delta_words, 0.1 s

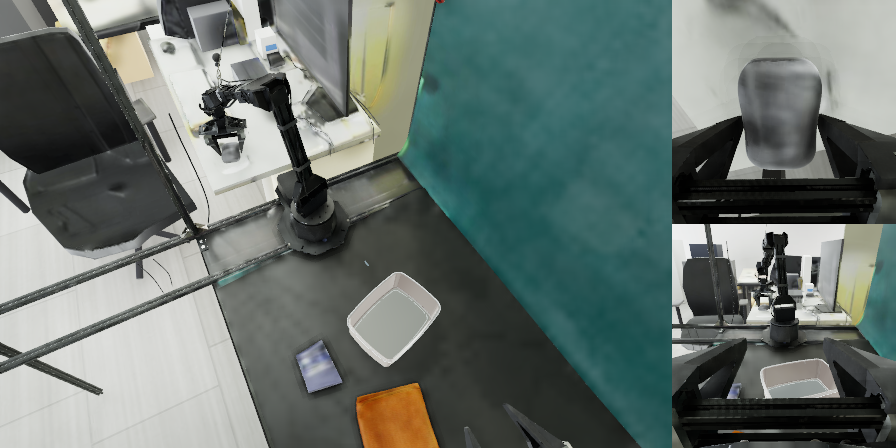R 228 628 84, -45 -14 88, 89 -3 45, 63. L -356 908 951, 3 100 -2, 98 -3 19, 61. Camera 951, 0 82 58, 100 0 0

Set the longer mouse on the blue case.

R right 0 tipaway 0 L right 4 up 68 near 47 tipaway 2 ccw 8 tipleft 3 close 41
